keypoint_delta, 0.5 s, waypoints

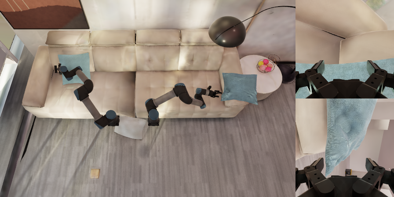R 891 2307 1193, 98 15 -13, 15 -99 1, 85. L -1164 2256 1547, -54 71 46, -5 -57 82, 85. Camera 2895, 0 90 44, 100 0 0

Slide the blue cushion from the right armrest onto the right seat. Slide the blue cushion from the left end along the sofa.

R503522499501497501498496499 L490530500501501500501500500
